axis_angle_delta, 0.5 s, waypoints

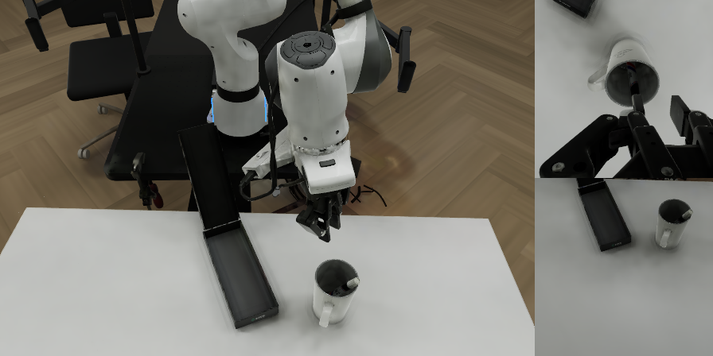R 487 176 238, 9 17 -98, -77 63 4, 31. Camera 913 56 827, -68 1 -73, 2 100 0

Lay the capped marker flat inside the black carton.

position: 4.5 4.7 -2.8; rotation: 0.51 -0.60 0.62 8.3; gripper: 3.9
